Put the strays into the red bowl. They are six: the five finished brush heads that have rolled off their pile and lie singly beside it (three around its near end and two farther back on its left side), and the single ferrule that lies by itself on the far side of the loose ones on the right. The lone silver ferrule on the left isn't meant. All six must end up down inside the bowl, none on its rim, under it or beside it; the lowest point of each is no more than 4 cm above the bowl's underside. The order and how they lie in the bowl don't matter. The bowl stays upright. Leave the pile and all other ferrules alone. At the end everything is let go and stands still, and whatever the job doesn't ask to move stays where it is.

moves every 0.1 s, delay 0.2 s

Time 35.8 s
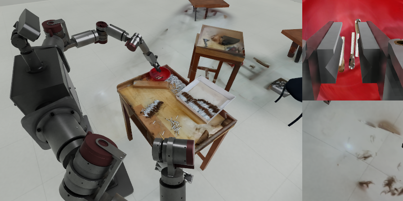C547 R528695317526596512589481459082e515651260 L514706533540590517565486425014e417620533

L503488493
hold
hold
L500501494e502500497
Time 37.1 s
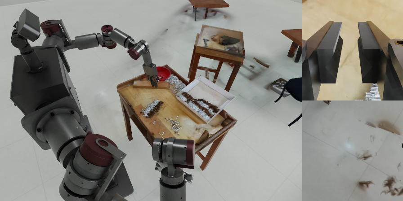C547 R528695317526596512589481459082e515651260 L502711474516598511586491451014e433616498

L462515437501494506500e501506454
L469511454501496505500e499505464
L480506472501498503500e499503479
L492502489e499501493
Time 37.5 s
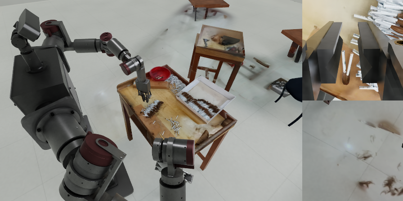C547 R528695317526596512589481459082e515651260 L487717449506599512592500460014e435618481

L498501497
hold
hold
hold
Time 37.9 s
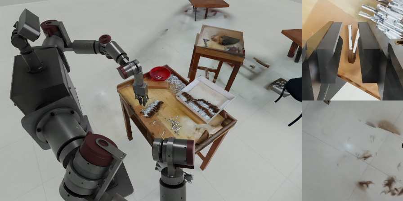C547 R528695317526596512589481459082e515651260 L485718446504599513592501461014e435619476

L501507500e500503501
L500520500500502500500e500508500
L499522501e500509500
L499512500e500505501
L500503500
hold
